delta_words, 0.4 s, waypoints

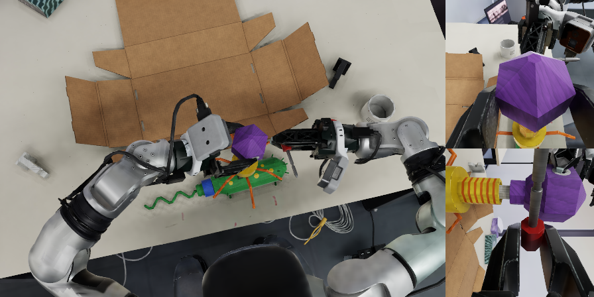R 92 713 218, -100 0 -2, 0 -100 1, 14. L 36 683 201, 89 39 26, 29 -3 -96, 52. Camera 933, 0 96 27, 100 0 0

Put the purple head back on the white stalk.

R right 0 tipaway 0 close 14 L left 1 down 6 tipleft 1 close 41
